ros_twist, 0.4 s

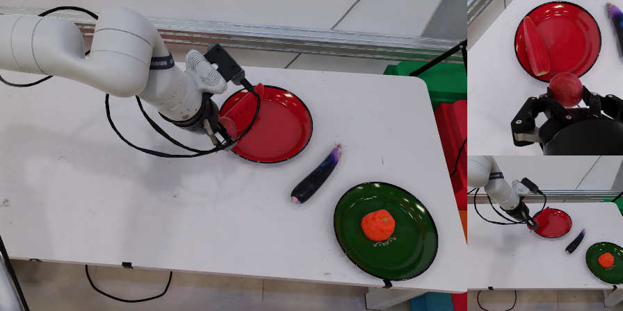R 526 98 127, 42 -8 -90, -31 -95 -6, 58. Camera 168 -177 796, 42 28 -86, 57 -82 1

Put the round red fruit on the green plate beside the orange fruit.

twist: {linear: {x: 0.038, y: -0.274, z: 0.015}, angular: {x: 0.00, y: -0.01, z: -0.41}}
gripper: {position: 0.017}
